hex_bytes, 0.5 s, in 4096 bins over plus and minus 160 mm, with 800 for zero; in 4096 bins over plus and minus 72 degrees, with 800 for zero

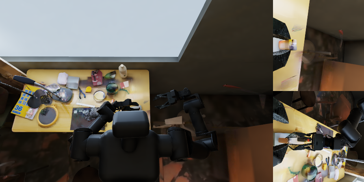R 151 1133 294, -84 52 -14, -17 0 99, 47. L 33 1299 303, 77 62 10, 14 -1 -99, 22. Camera 1380, 1 94 33, 100 -1 0

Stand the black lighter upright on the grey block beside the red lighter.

8008008008008008007F37C97FD820800800800E7E
